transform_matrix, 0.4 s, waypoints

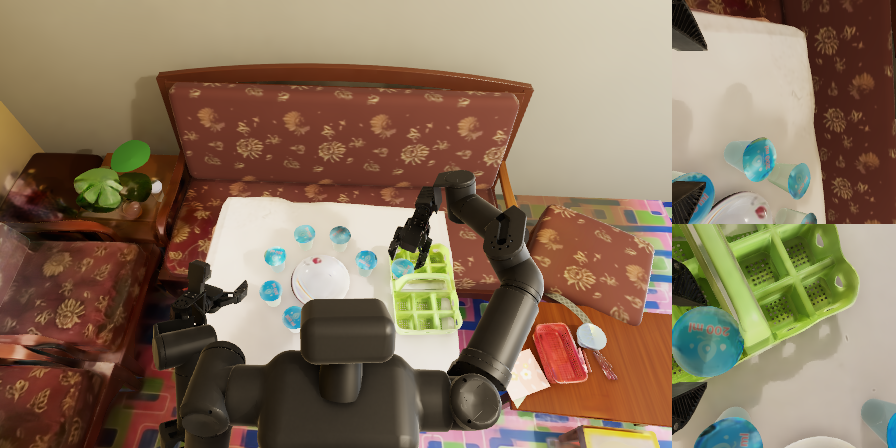R 468 -183 108, -24 11 -96, 40 92 0, 69. L 375 328 150, 78 -23 -58, -26 -96 3, 108. Camera -140 2 1232, 55 2 -84, 4 -100 0
right matrix: -0.884 0.400 -0.243 0.468 0.385 0.917 0.108 -0.183 0.266 0.002 -0.964 0.108; gripper: 0.069
left matrix: 0.566 -0.263 0.781 0.375 -0.133 -0.964 -0.228 0.328 0.813 0.025 -0.581 0.150; gripper: 0.108

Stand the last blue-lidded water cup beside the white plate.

right matrix: -0.896 0.376 -0.238 0.467 0.364 0.927 0.093 -0.191 0.255 -0.003 -0.967 0.107; gripper: 0.070
